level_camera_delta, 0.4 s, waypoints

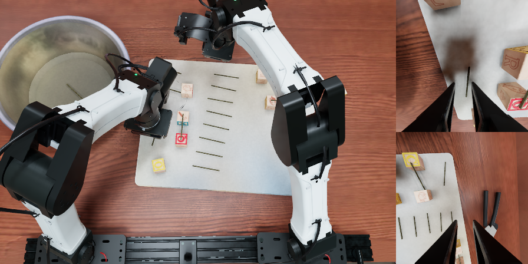R 45 736 463, -15 94 30, 19 -27 94, 26. L -110 834 273, -1 100 0, 98 1 -21, 28. Camera 856, 1 95 31, 100 -1 0

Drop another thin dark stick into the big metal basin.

R516486498504502498501 L502508500500502500499
